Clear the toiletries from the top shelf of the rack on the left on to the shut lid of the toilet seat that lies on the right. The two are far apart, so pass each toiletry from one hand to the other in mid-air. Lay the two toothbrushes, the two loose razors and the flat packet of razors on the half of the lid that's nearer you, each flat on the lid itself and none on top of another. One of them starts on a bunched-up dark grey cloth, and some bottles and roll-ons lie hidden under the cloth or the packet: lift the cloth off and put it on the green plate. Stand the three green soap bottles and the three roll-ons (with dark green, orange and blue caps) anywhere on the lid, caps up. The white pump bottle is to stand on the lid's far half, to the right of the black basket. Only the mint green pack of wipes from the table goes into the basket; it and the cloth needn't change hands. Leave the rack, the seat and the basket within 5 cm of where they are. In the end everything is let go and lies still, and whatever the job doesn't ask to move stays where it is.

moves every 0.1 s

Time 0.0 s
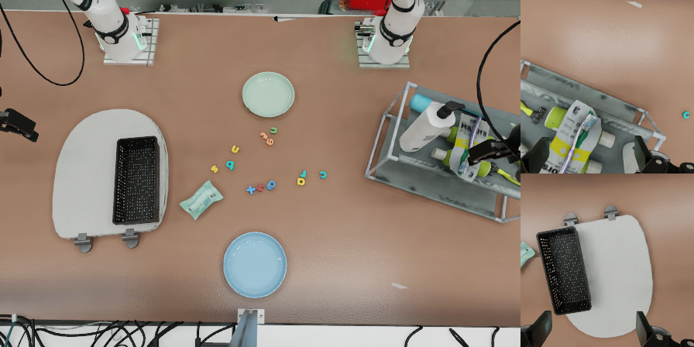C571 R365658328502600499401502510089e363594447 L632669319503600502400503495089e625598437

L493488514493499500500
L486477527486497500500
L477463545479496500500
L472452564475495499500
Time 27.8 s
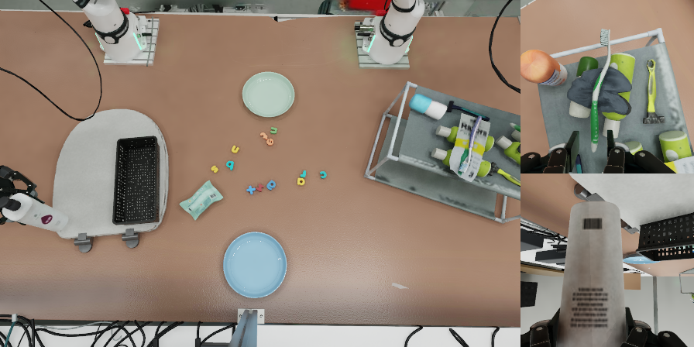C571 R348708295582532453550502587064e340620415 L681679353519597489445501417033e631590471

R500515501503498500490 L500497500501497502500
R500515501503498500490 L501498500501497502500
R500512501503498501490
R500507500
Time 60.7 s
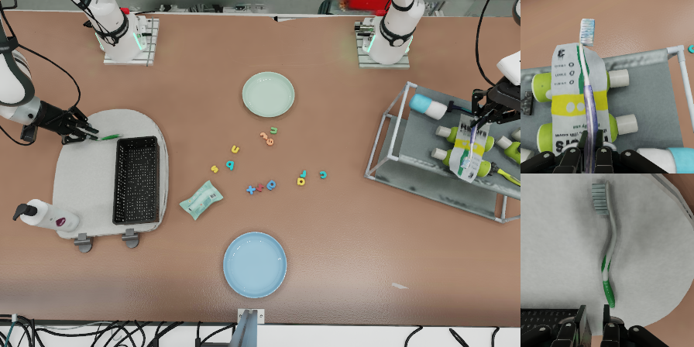C571 R363736368555583500497502600022e356595446 L643686352489597478413502549012e632590481

R521468505503499504500 L464493502501508501490
R527478504503499505500 L462499502501508501490
R531485503503499505500 L459502503501509502490
R536487500504499505500 L454503503501510503490
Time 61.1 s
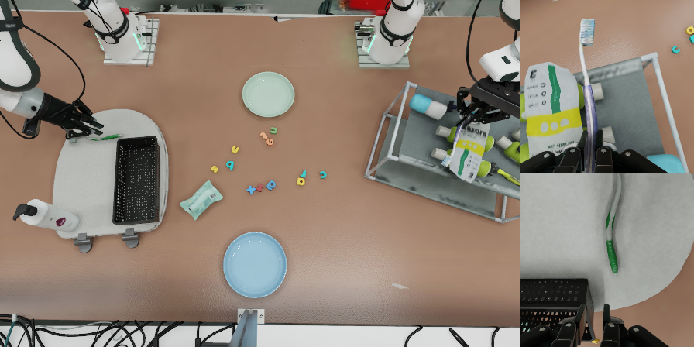C571 R372727368555584501496502600022e359592455 L632685352488597478417503556012e632590482

R528491499503499505500 L460502503500508503490
R529490497502499506500 L458502502500509504490
R530489496502500506500 L456501501499509505490
R535487494502500506500 L450501500499510505490
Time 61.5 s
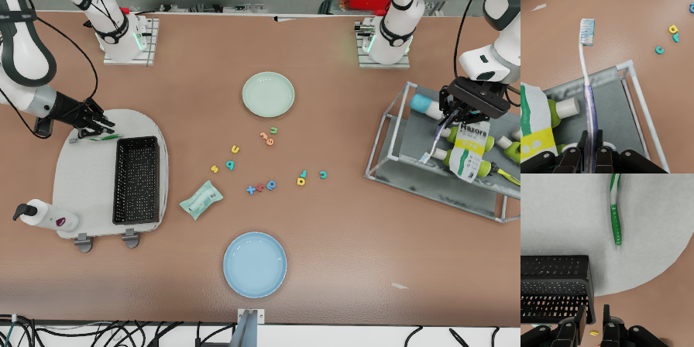C571 R383723367554584503495500600022e361591458 L621686352487597480422503563012e632590481

R528489495501501506500 L457501500499509505490
R530488493501501506500 L456501500499510505490
R531486492501501506500 L454502499499510505490
R535484491501501505500 L450503499499512506490
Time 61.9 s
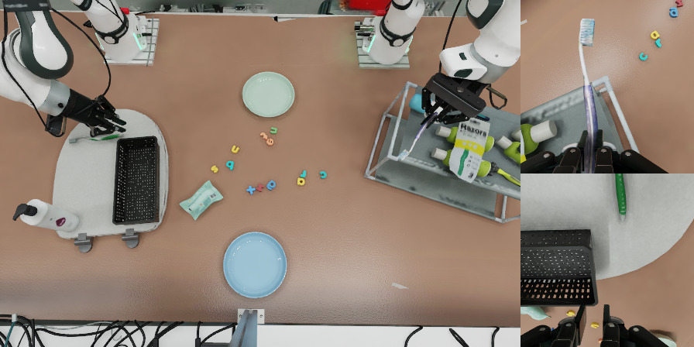C571 R394719367552585503494500600022e363591461 L609686353484597480428503569012e631590481

R529487491501500505500 L458503498499510505490
R530485489501500505500 L457504498499510505490
R531484488501501505500 L455505496500511505490
R535482487501501506500 L449506496500512505490
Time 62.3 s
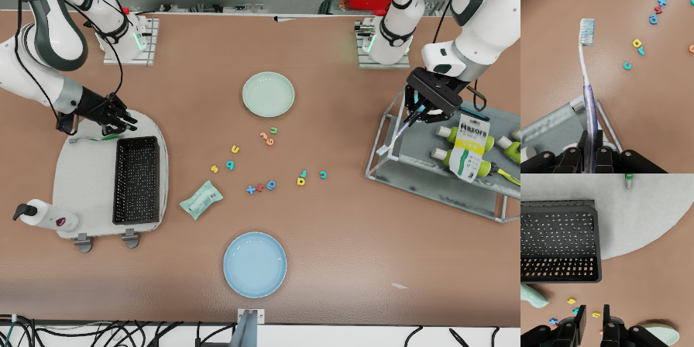C571 R405714365551586504494499600022e365591463 L598685354481596480435503576012e631590481

R529486489500500506500 L457507495500510505490
R530485489500500506500 L456508493501510505490
R531484488500500505500 L454509491501511505490
R535481487500501505500 L449508490501512504490
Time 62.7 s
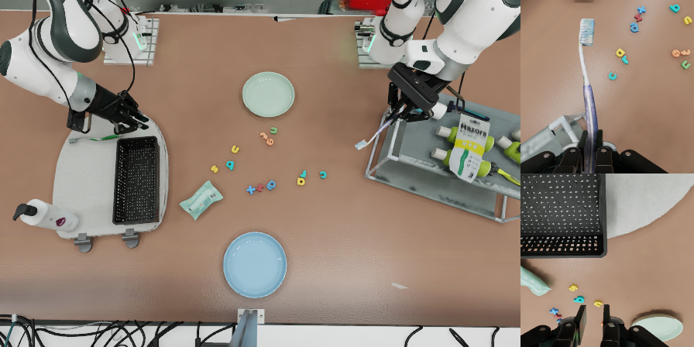C571 R415709364550587504494499600022e366591464 L586686355477595480442503582012e630590479

R529485488500501505500 L456507489501510504490
R531484488500500506518 L453506488501510504490
R532484487501500506518 L451506488501511504490
R537482486501500506517 L446507488501512504490
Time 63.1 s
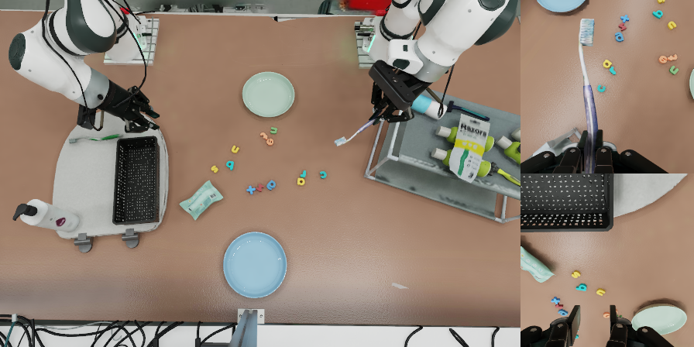C571 R425703362548588504493500600038e367591464 L575686355474595482450503587012e628590476

R531486487501501505505 L454507488502510504490
R533487487501500504500 L452507488502510504490
R534488486502500504500 L451507487502510504490
R539486484502500505500 L446507488502512505490
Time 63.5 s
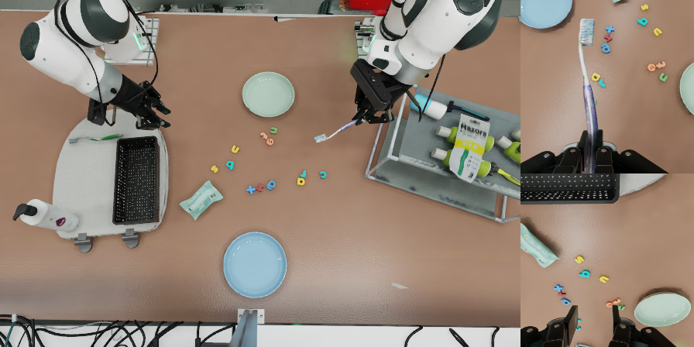C571 R435697361547588503493501600040e369591465 L563687355472595484458503591012e625590471

R533491484502500505500 L453507488502510504490
R536491483502500504500 L451508488502510504490
R538491482502500504500 L449508488501511504490
R542489481503500504500 L444508489501512505490
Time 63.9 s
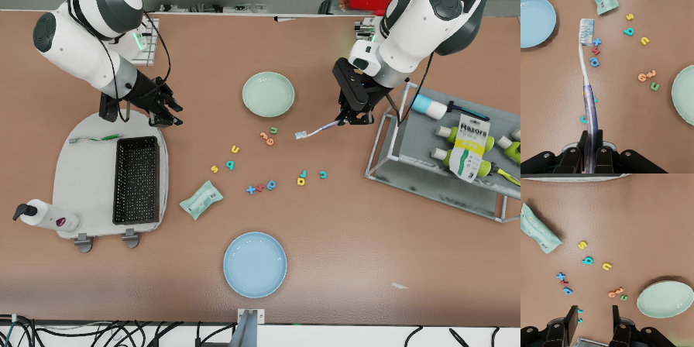C571 R445691360545589502493501600040e370591463 L552687355469594486467503594012e622590467

R536493482503500504500 L452508489502510505490
R538492482503500504500 L451509489502510505490
R539492481502500505500 L449509488502511504490
R543489480502500505500 L444509489502512504490
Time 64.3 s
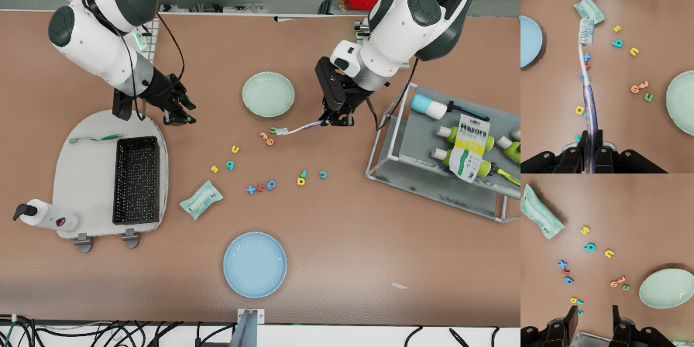C571 R455685358544590503492500600040e372592459 L540688354467594489476503597012e618591462

R537493482502501504500 L451509490502510504490
R539492481502501504500 L449509491503510504490
R539492481502501504500 L448510491503511505490
R544490480502500504500 L443509491503512505490
